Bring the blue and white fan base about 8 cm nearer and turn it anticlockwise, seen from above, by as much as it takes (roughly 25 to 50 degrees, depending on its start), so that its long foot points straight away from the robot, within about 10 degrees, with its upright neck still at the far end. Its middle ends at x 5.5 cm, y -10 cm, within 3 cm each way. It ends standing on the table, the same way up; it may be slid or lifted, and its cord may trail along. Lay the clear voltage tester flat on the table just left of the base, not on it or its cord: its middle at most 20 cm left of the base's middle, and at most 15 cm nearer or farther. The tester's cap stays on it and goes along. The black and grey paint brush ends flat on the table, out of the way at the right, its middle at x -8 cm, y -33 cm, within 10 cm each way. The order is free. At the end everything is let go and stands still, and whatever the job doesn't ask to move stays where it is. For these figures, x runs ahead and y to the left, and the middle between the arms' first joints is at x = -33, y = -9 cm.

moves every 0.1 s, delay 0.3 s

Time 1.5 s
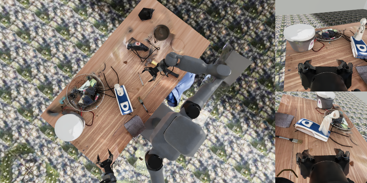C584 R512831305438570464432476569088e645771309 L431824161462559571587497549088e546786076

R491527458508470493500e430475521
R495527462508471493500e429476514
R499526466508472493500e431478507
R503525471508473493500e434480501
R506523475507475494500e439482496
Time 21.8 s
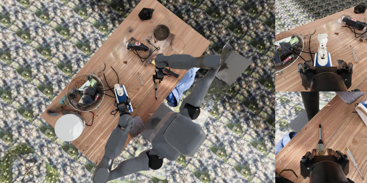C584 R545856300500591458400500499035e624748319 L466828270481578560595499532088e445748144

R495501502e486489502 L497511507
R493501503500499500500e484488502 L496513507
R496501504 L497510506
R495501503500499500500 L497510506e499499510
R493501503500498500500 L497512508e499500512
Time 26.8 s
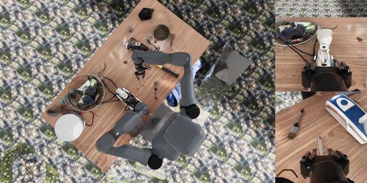C584 R510864311511590459404499473035e577751325 L469844275450577540562499579050e448748189

hold
hold
hold
L501501499500500500538
L501500499500500500538
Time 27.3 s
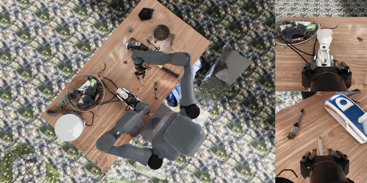C584 R510864311511590459404499473035e578751326 L470844275450577539561499579050e449747191

L500499501500500500532
L499498502501500500513
L499498502
L500498502
hold
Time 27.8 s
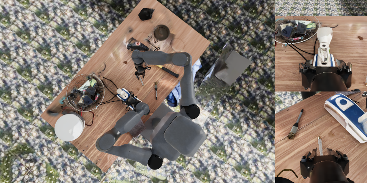C584 R510864311511590459404499473035e578752326 L470845274450578539561500579085e449747191

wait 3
L506490496
L512480491500502500500
L516470487
L518466484500503500500
L506467480500505500500
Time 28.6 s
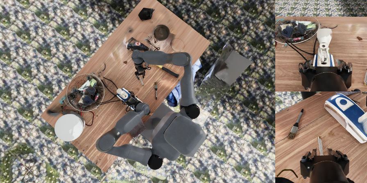C584 R510864311511590459404499473035e578752326 L472842273451578539561499579086e449746189

L492471474500506501500e497478449
L479472471500506500500e496483432
L472472470500507501500
L469472470501506500500
L470473470500506500500
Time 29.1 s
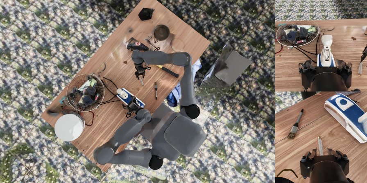C584 R510864311511590459404499473035e578752326 L474827263454578543568499574086e449738173

L469473470500506500500
L470473470501506500500
L469472470501505500500
L469472471500505500500
L468471472501506500500
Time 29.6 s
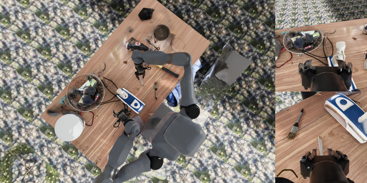C584 R510864311511590459404499473035e578752326 L461814250460578548576499564086e451739135

L468470473502506500500
L468470472501505500500
L463468466500505500500e595398474
L453463453499505501500e612392485
L453467451e599415490
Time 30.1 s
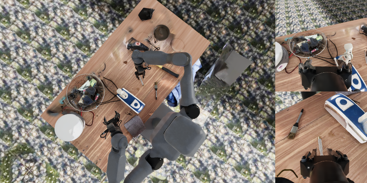C584 R510864311511590459404499473035e578752326 L447801237468578554585498553086e466747105

L448463443500499501500e585442491
L451462448500500501500e560467496
L458468459500502501500
L476483478
L489494492e506494503
